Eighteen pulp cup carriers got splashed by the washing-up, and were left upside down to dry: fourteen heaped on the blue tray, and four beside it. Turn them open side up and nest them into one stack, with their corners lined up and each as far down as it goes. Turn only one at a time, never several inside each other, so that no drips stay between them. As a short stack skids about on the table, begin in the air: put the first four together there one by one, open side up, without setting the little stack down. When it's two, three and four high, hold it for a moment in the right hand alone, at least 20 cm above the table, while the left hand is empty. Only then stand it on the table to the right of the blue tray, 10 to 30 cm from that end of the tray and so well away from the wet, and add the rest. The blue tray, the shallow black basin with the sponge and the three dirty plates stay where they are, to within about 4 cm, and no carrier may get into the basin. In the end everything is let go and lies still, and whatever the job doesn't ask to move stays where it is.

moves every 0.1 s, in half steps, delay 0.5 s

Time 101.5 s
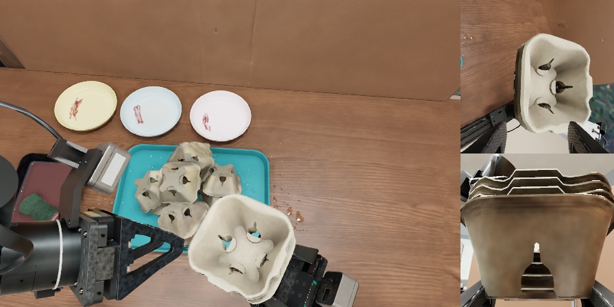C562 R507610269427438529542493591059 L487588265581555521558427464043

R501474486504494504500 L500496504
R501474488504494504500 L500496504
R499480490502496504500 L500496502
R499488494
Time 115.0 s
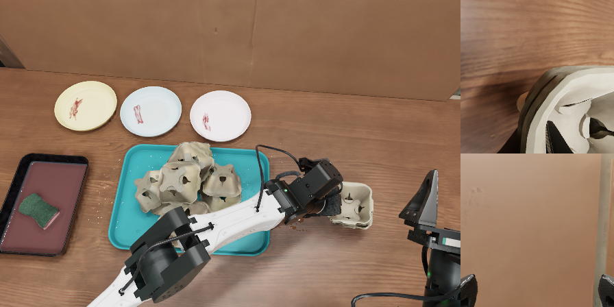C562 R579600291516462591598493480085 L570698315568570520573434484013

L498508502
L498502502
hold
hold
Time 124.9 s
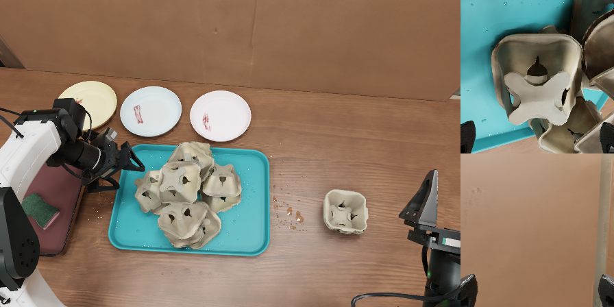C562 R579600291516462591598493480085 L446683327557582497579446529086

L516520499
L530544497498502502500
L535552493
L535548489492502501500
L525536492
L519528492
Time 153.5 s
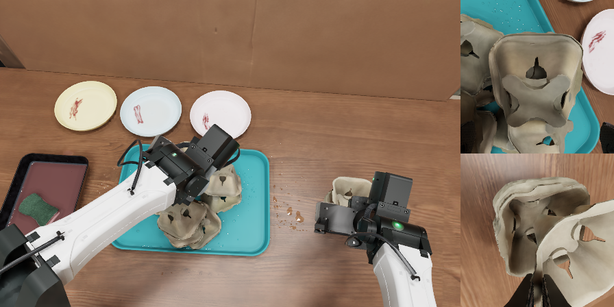C562 R577679303522590539512458590008 L482673334490584554551458575086

R494518499 L493524493496504504500
R494514499 L497520490496504502500
R494514499 L497520490496506502500
R496514498 L497520490496506502500
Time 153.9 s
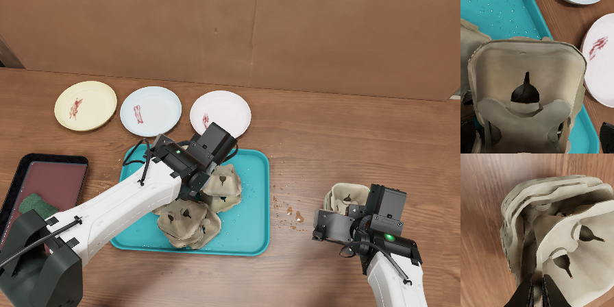C562 R577684302523589540511457590008 L481679338488584553550459576086

R494514499 L497518490494504503500
R494512501498500502526 L499512492496504502460
R496506500500500502526 L500506496498502500460
R496504500500500502517 L500506496498502500460
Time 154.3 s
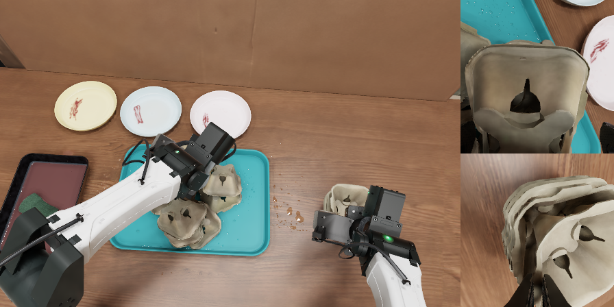C562 R577685302523589540511457590008 L481680338488584553550459576086

L502502498500500500460
L502500500500500500460
L500500500500500500460
L505482506504500496490
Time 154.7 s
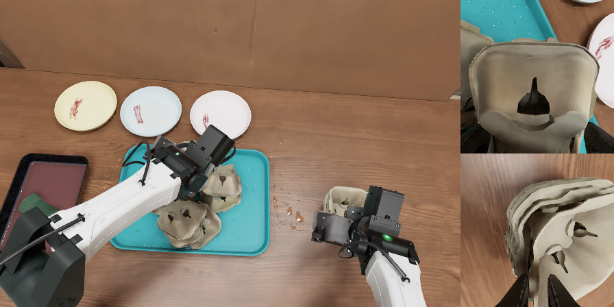C562 R577686301523590538512458590032 L480682337488585552552461576058

L509464511509500493490
R493462487502500504505 L512436499509500493490
R485426473503500508505 L515410485507500493490
R470402485516500521500 L518392478512508483490
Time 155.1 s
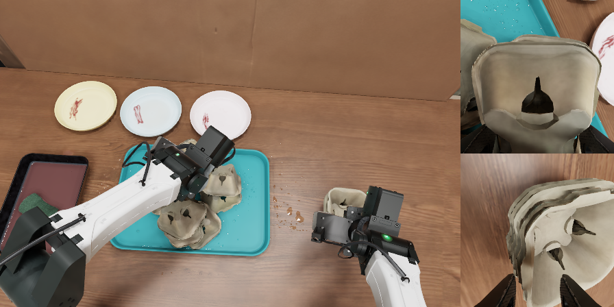C562 R577687301522590538512459590032 L480682337488585552552461576058

R465388517533500529500 L526386479521516470490
R450408523532500539500 L525402472521524464490
R434426522529498548500 L518432458515530464490
R426432525525498550500 L516456452511534467490
R422432525525498552500 L517464448511538467490
R418432526521498552500 L515464448511538467490
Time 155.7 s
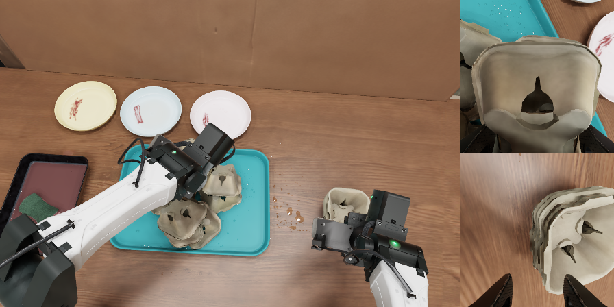C562 R573679296514591538515460590037 L481672335494584555552456573058

R416432524519498554500 L515462448511538465490
R409432519517494555500 L517464446513538465490
R409430511515492557500 L517468444513540465490
R408428503515492557500 L517470442511540465490
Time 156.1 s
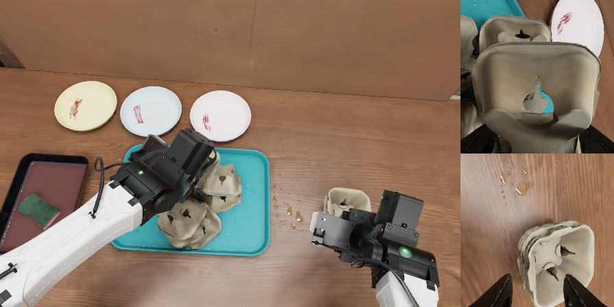C562 R563674298492588546525457587037 L484664328518577561552440561058

R409430494513490557500 L519470442511540465490
R410436480507488556500 L520470440513542465490
R410448466501486556500 L520470438513542463490
R416454456497482557500 L520472436513542463490
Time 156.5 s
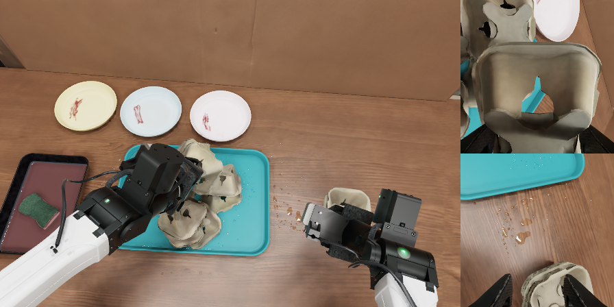C562 R552670300469581550535461585037 L485660321541567562549427547058

R419454449497482557500 L520472434511542463490
R422454443495478557500 L520472432511542465490
R426454437493476555500 L520472432511544465490
R428454434491474553500 L518472432513544463490
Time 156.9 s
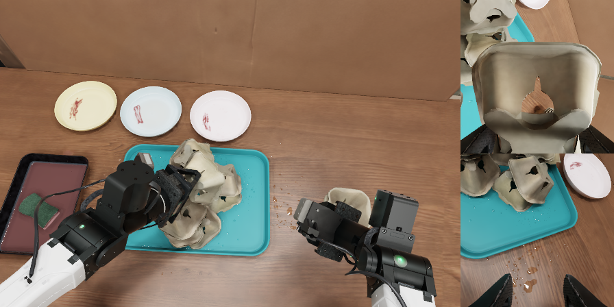C562 R540663298448567552541466585037 L485658313562553557541415534058

R427454432489474553500 L516474430511544463490
R432456436489474549500 L516476430507542467490
R440460443488476543500 L514478434503538472490
R451466450485478538500 L511480445504532474490
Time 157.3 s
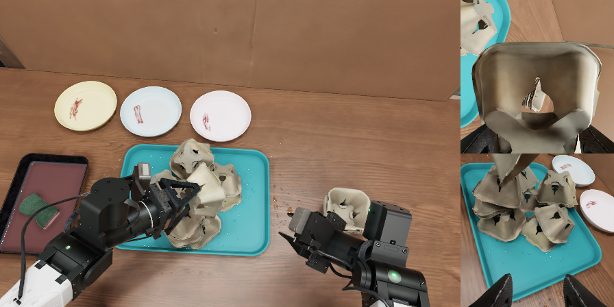C562 R530659292428552546542479588037 L487655305580536548529407521058

R466474463486484525500 L506484459498524482490
R469480473488486521500 L505490465495520486490
R470484479492488517500 L505490471497518488490
R472488477489490515500 L504492474497516488490
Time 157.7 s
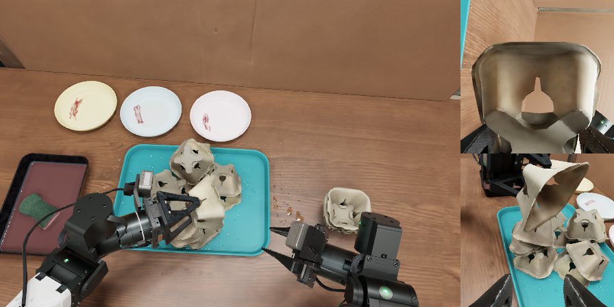C562 R520655284413535535534490593037 L488652297592517535515401508058

R474490478487492513500 L502496478497514490490
R476490480487492511500 L502496480497512490490
R478492482485492511500 L502494480497512492490
R480492484487494511500 L502496482495512492490
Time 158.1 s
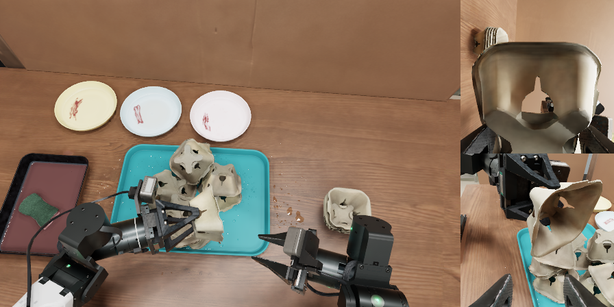C562 R514653281408526528528496596037 L488650292596507526507400504058

R482494484489494509500 L502494482497510492490
R487494485489496507500 L501496486495508494490
R491496489492496505500 L501496490494506497490
R495496490494498503500 L501496492496506498490
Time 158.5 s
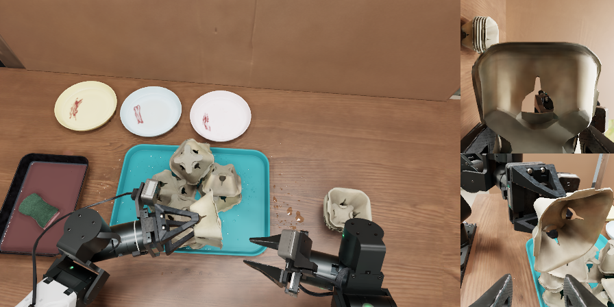C562 R511652279405522524525499597037 L489649290598503521502400502058

R495496492 L501494494
R495494492 L501494494
R495496492 L500494496
R497496494 L500494496
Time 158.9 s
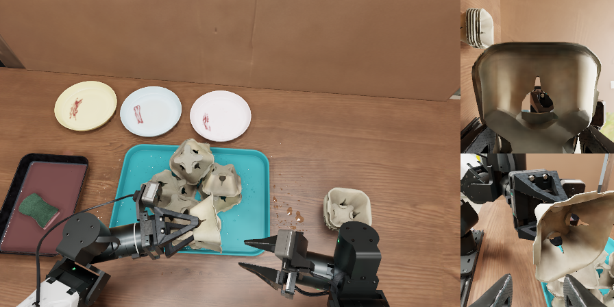C562 R509652278404519522523504597037 L489649288598500519500400503058

R500498496 L500494498
L500494500
L500494500
L500494502
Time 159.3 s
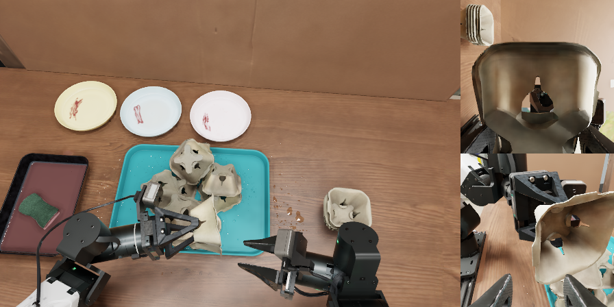C562 R509652278404519521523505597037 L489649288598500517499400504058

L500494502
L500494502
R476504506502498502500 L500494502
R453510512502496504500 L500494502
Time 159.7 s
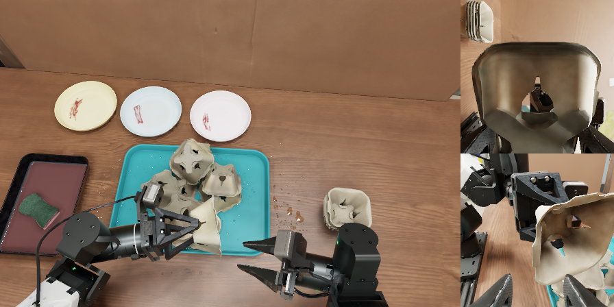C562 R509652277404519521522506597037 L489649288599500516499400505058

R449522517490502503500 L500494502
R462530524478510502500 L500494502
R475526528478514500500 L500494500
R480520526484514498500 L500494500
R490516523490514497500 L500494500
R498512520494512499500 L502496502
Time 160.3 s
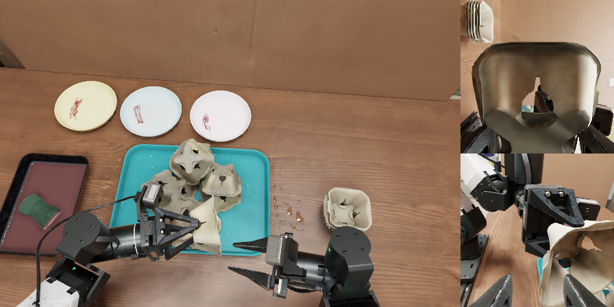C562 R502650276402515515514496599037 L489649288599500516499400505058

R502508518496512498500
R503510514496510498500
R503510514496508498462
R503510512498508498462
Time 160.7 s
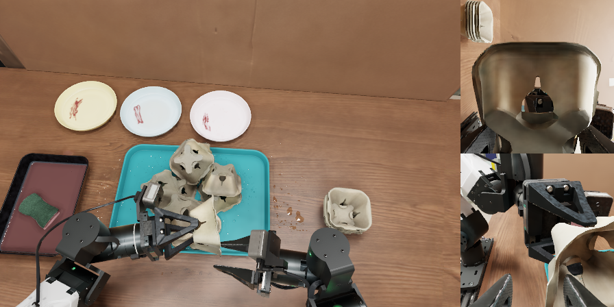C562 R497653278402516515516505599037 L489649288599500516499400504058

R501508508498504498488
R500508504498502500492
R500506502498502500492
R500504502500502500492
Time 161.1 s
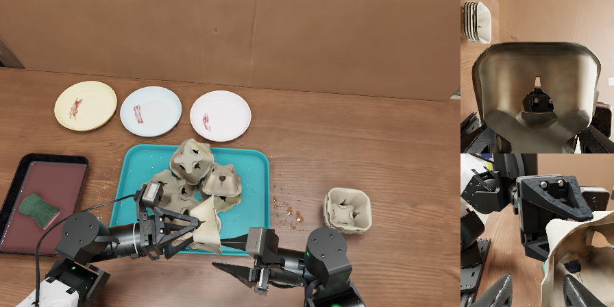C562 R497653279403517518519505598012 L489648287599499515499400504058

R500504502
R500504500
L478500500496496500529
L456502498494494501529
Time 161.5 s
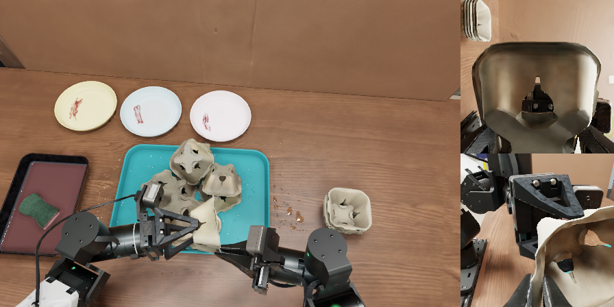C562 R498653279403516519520505598009 L489649287599500515499400503058

R523504506503508494492 L453508516486484505523
R545500514511516489492 L464524525475482512500
R565492524524524482492 L478530540469478517500
R569482528536526477492 L483514554480472518500
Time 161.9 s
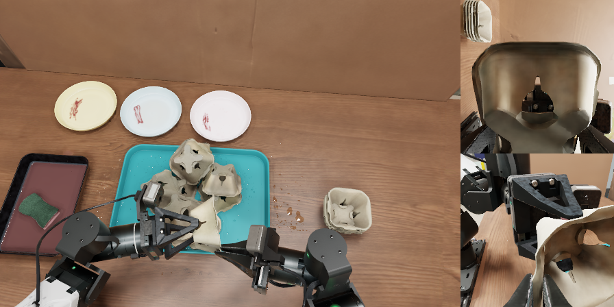C562 R498654280403517520521506598008 L488649288599500516499400504063

R569474532541526470492 L486508562486470523500
R572466535545526466492 L486516566484470528500
R572468537544526460492 L488520567483472532500
R574472537542524456492 L488522565483474534500
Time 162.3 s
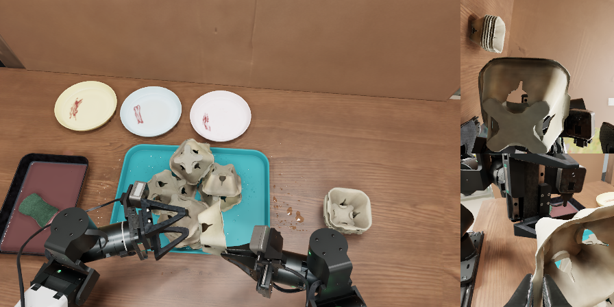C562 R504660280407525526529512595008 L482652293596510527504402521085

R576474537538522452492 L492522561485476536500
R578476537536520450492 L491524559485478538500
R578476537531518449492 L491526559486482540500
R578480535527516445492 L491526559486484542500
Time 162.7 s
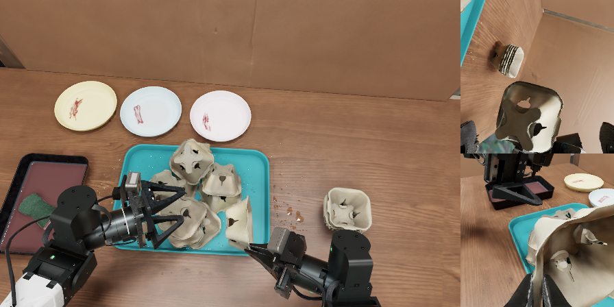C562 R515662283417537542544499590008 L480654304587528540513408536085

R580484537521514444492 L491524557486486543500
R582486537519512444492 L491524555486488545500
R584486534515510442492 L489526555488490547500
R583488532511510443492 L489528553488492547500
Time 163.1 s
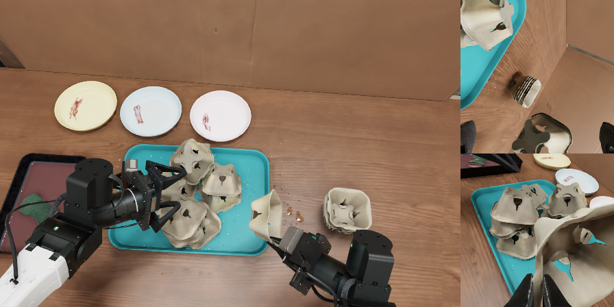C562 R527663286433549555553480583008 L479658315574549545525417550085

R585486532507508441492 L489530551487494549500
R587486532503508442492 L489530549487496549500
R587486532499506442492 L491530549489498549500
R587488532497504442492 L488532547487500549500
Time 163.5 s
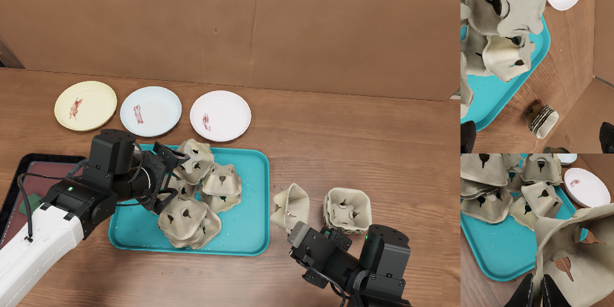C562 R538664290451563561552465578008 L479661325557570544538431561085

R589488530493502444492 L492546545488502545500
R591486528491500445492 L496562543490504541500
R589486528489498445492 L496552520493504529500
R589488528485496447492 L494534503494506519500
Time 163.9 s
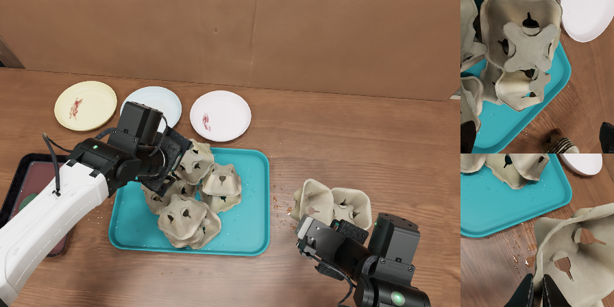C562 R550666294472576559543456579008 L478665333536585538551448569085

R585490526483496449492 L495514492497504510500
R578490523484496455492 L499508494497504506500
R566486518489496463492 L501510490494504505500
R550490515493496471492 L503512490494506505500
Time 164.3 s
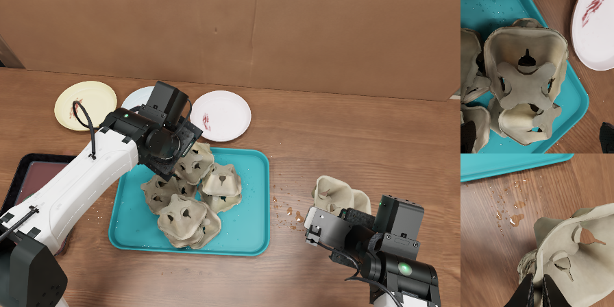C562 R561668297492586550531454583008 L478673341518593533559463572085

R537494513498496478492 L501512492496506504500
R529494513501498484492 L501512494
R523496514501498488492 L499508494
R519502510499498490492 L498508496
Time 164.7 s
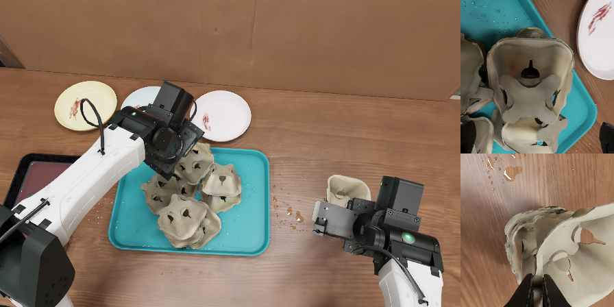C562 R570671300509592539519460589008 L477673342515593533560465572085

R519504508499498490492 L498508496
R519506506497500492492 L498506496
R516510504497500492492 L498506496
R512506503497500494492 L498504496
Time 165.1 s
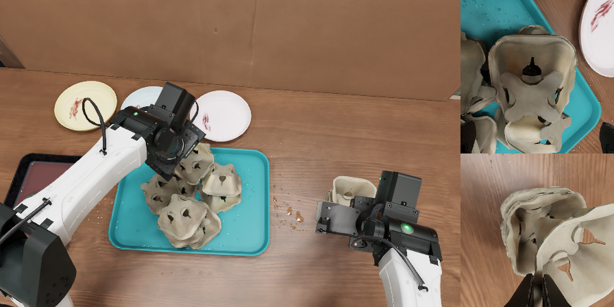C562 R574672301516592537515461591008 L477674341515594532562466570085

R510500503 L498504496
R506496503 L498504496
R506494503 L498504496
R504494504 L500504498
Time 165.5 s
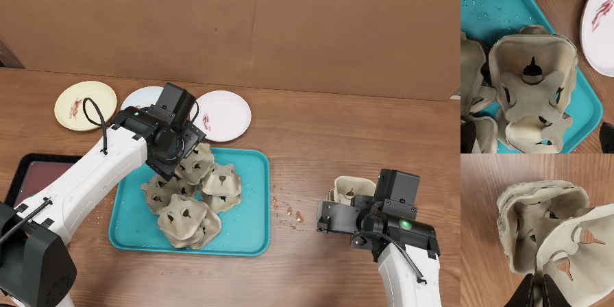C562 R575674302519592535513462592008 L477674341514594532563466570085

R504494504
R504494504
R504494504
R504494504
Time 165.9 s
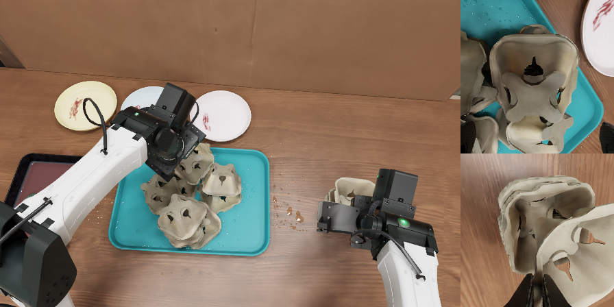C562 R576674302520592534513463592008 L477675341514594531563467570085

R502494504
R502494504
R502494504
R502494504
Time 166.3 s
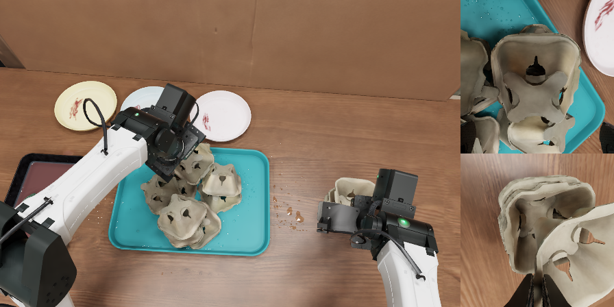C562 R576674302520592534512463592008 L477675340514594531563467571085

R503516506508500499492 L505528508500498498500
R503538506514500499492 L509556513
R499548490506500501492 L507554511
R494550474 L505550510
R497536486 L509536515
R495534488 L510530517
R495536484 L505530512
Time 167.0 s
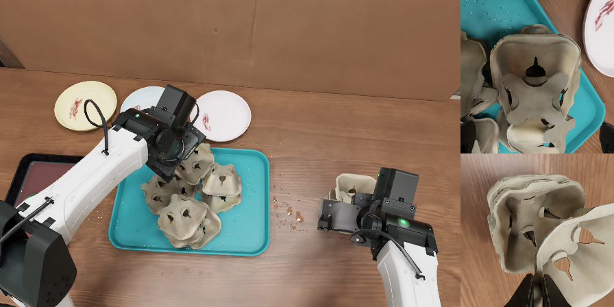C562 R577675306522589541511456589008 L478678342515593532563466570085

R495530484 L505518508
R495526484496500504492 L503506506
R495520486 L503500506
R495520484494500505492 L503498506
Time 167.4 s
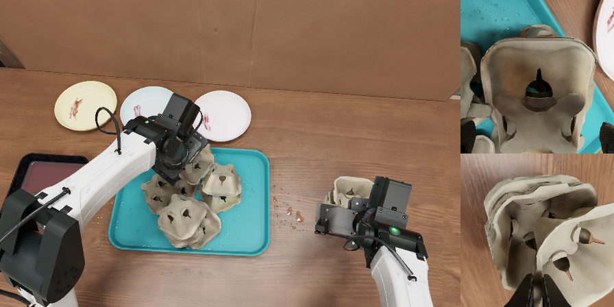C562 R577680304522589541511456589008 L479686343514594531563467571085

R495520486494500505492 L503498506
R495518486496500504492 L503498506
R495516488496500504526 L502500504502498496460
R495510492498500502526 L502500504500498498460
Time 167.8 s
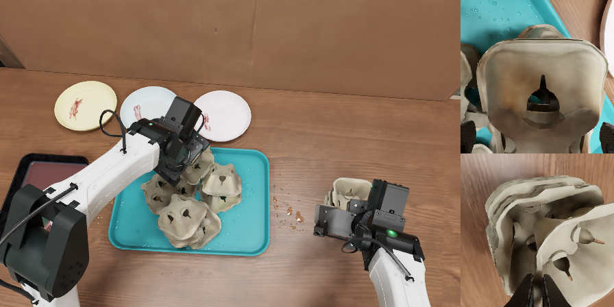C562 R577682304522588541511456589008 L479688343514594530563468571085

R496502498500500502517 L500500500498498498460
L500500500498498498460
L500498500500500498460
L500498500500500498460
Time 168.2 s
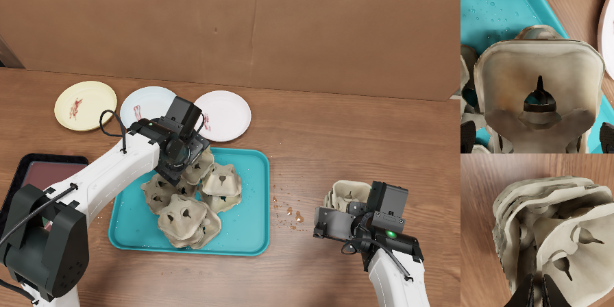C562 R577684303522589539512458590015 L479688344514594531563467571064

L505480506504500498490
L507462513510500495490
R493462487502500504505 L509434513510500495490
R485426473505500508505 L511408513510500495490
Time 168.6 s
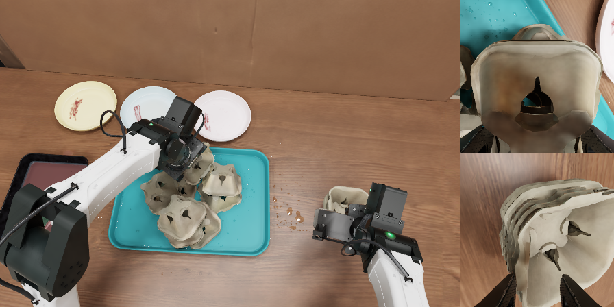C562 R576684302521590539512458590032 L479688344514594532562467571061

R472404484518500518500 L517388510515504485490
R465394513533502527500 L521384506520510476490
R448416519530502537500 L521390486523516468490
R434432520526500546500 L519394472525522464490
R426436523525500550500 L514414457525524462490
R422436525525500552500 L511434447521526462490
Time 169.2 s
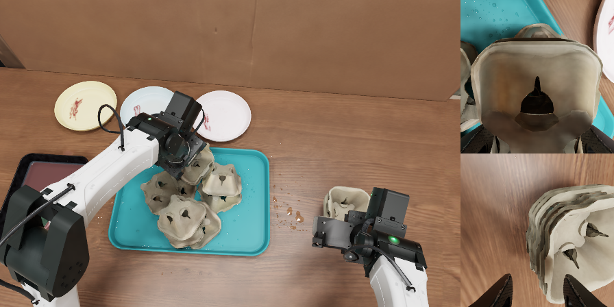C562 R574679297516591537513461591037 L480682344515594531562467571061

R418436524523498554500 L512450439519528464490
R414438524519498554500 L514452436519528462490
R407438519517494555500 L514452436521528462490
R407438515515494555500 L514452434521528462490
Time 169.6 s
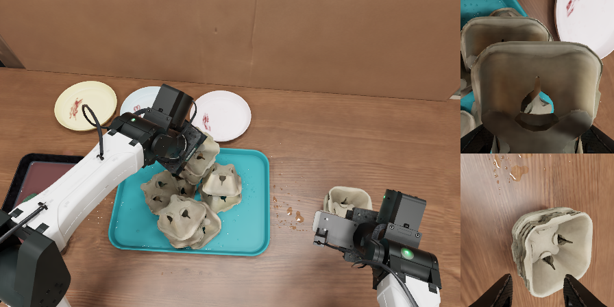C562 R566672298499588547522454586037 L483669341533586539559449563061

R408438503513492555500 L514454432521530462490
R409442490509490557500 L516456432521530462490
R409450476503488558500 L516458430521530462490
R410458466499486558500 L513458428521530462490
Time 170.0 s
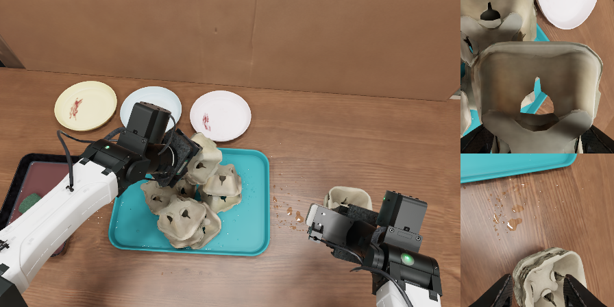C562 R555668300477581554534455583037 L484665332552575541554434552060

R414460456495484557500 L513458426521528462490
R419460449495482557500 L513458426521528462490
R422462443493478555500 L513462426517528462490
R424462439491476555500 L511464427515528462490
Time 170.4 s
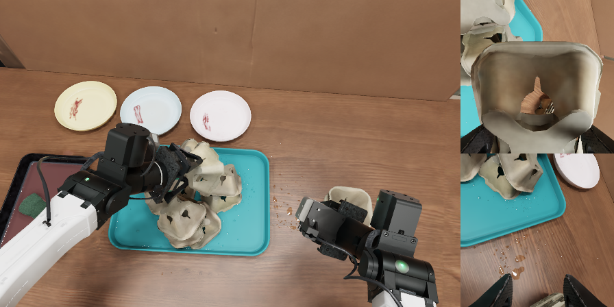C562 R543661300456569558542459581037 L486661322570559540545420539060

R426460437489474553500 L509466425514528460490
R428460434487472551500 L507466423514528460490
R432462440484472548500 L505470427511526465490
R439466445484474542500 L506476433505524471490
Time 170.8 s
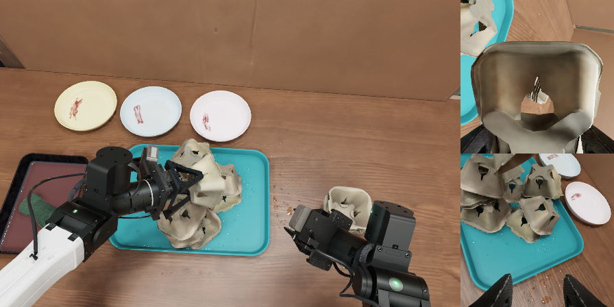C562 R532658293436555553545471584037 L488656311585540536533409524060

R449472453483478536500 L505478443504520476490
R467480465484484526500 L502484458502514484490
R470486475486488521500 L503484464503512488490
R470490481490488517500 L503482466505512487490
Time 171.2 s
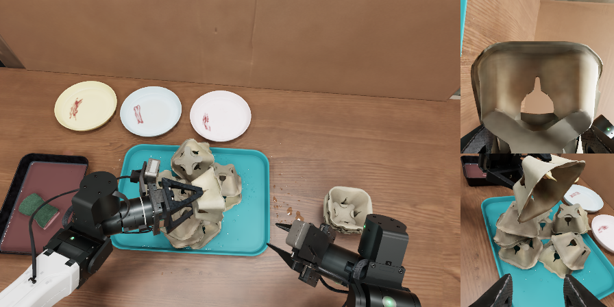C562 R522654285419540543540484590037 L489652301594517528515402511060

R470494479485488515500 L503480468507512487490
R474496480483490514500 L503486468505512489490
R476494484485492511500 L505490469505510491490
R476494484487494509500 L505492471505510491490
